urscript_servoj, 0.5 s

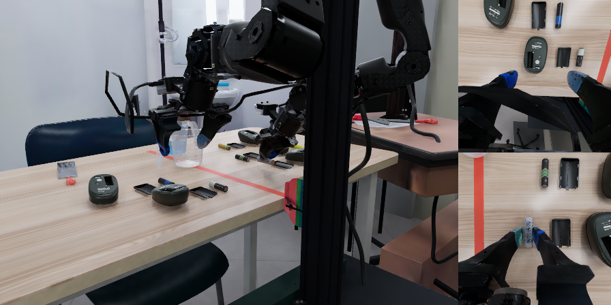R joints -13 13 -24 89 15 -25 -33, 243 -103 34, 58 1 -81, 1 -100 -1, 13. L joints 27 -25 5 121 -20 18 65, 189 188 113, 40 1 -92, 3 -100 0, 79. Camera -405 620 289, 71 -66 -24, -68 -73 0
servoj([-0.2266, 0.2303, -0.4237, 1.5534, 0.2532, -0.4380, -0.5700]) # right
rq_move(218) # right
servoj([0.4630, -0.4394, 0.0863, 2.1172, -0.3539, 0.3099, 1.1412]) # left
rq_move(32) # left

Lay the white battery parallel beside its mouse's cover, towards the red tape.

servoj([-0.2473, 0.2530, -0.3911, 1.5267, 0.2830, -0.3914, -0.5229]) # right
rq_move(255) # right
